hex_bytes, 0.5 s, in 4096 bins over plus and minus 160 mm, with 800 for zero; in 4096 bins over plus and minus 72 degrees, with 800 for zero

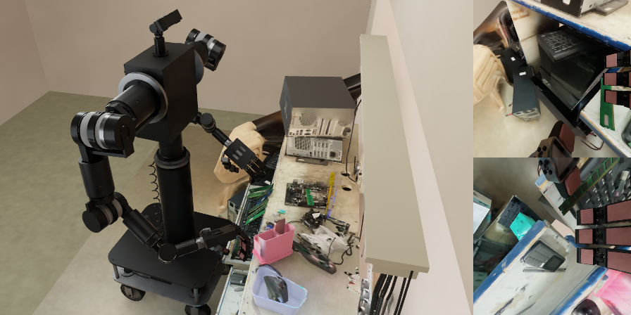R -11 1390 1282, 40 63 67, 90 -11 -43, 44, tips -24 92 160, -30 136 163, -35 158 140, -33 177 114. L 40 1349 1845, -12 91 -40, -98 -17 -9, 97, tips -28 -95 161, 15 -197 199, 8 -221 173, 8 -239 143. Camera 1323, 0 56 83, 100 0 0

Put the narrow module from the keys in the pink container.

76184588E8028007EDAEA81E8127E67E179B7A57DD79E7AD7DF79C7B280080080080080080035F800800800800800800800800800800800800
